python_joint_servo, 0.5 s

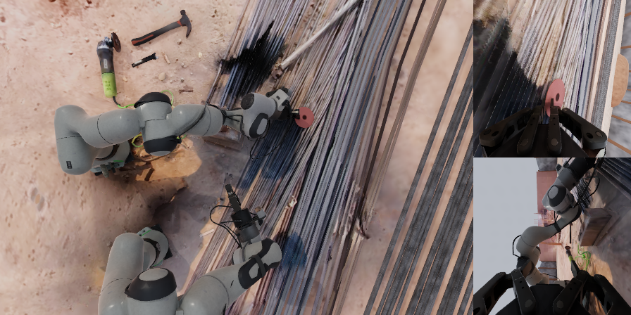R joints -34 21 14 -134 68 85 -65, 441 -124 237, 1 100 0, 0 0 -100, 88. L joints -14 65 -4 -67 -57 175 -24, 868 37 30, 65 -30 -70, 63 -30 72, 13. Camera 480 -109 1305, 3 6 -100, 92 -40 1
right.servo_j([-0.596, 0.374, 0.245, -2.336, 1.192, 1.485, -1.129])
right.gripper.move(0.088)
left.servo_j([-0.250, 1.141, -0.072, -1.166, -0.990, 3.047, -0.422])
left.gripper.move(0.013)

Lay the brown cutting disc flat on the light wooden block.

left.servo_j([-0.324, 0.918, 0.055, -1.329, -0.933, 2.951, -0.569])
left.gripper.move(0.000)
